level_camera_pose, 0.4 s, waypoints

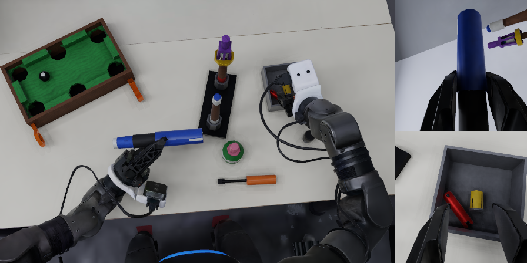R 197 895 332, -20 77 60, 95 0 31, 38. L -66 770 194, 70 -41 58, 0 82 57, 27. Camera 946, 0 96 26, 100 0 0
R549724333480577560595500531038 L484692298570459558500582557027

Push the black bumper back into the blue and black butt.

R553724334481578559595499532039 L483692298570460559500583557000
